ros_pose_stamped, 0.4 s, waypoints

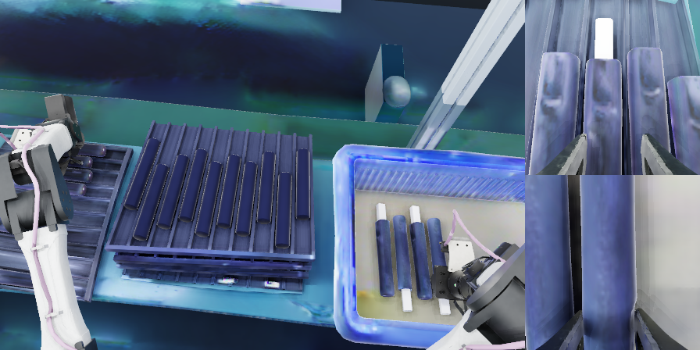R 289 -448 64, 32 3 -95, 3 -100 -2, 31. L 484 530 76, 4 64 -77, 100 -2 3, 35. Camera 8 -46 1051, 46 3 -89, 10 -100 2
right_pose: {position: {x: 0.2891, y: -0.4481, z: 0.0644}, orientation: {x: -0.987, y: -0.014, z: -0.162, w: 0.013}}
right_gripper: {position: 0.0310}
left_pose: {position: {x: 0.4838, y: 0.5304, z: 0.0758}, orientation: {x: -0.669, y: -0.660, z: -0.254, w: 0.230}}
left_gripper: {position: 0.0347}

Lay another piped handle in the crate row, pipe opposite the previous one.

right_pose: {position: {x: 0.2891, y: -0.4481, z: 0.0564}, orientation: {x: -0.986, y: -0.017, z: -0.163, w: 0.010}}
right_gripper: {position: 0.0000}
left_pose: {position: {x: 0.4760, y: 0.5276, z: 0.0498}, orientation: {x: -0.679, y: -0.654, z: -0.236, w: 0.236}}
left_gripper: {position: 0.0349}
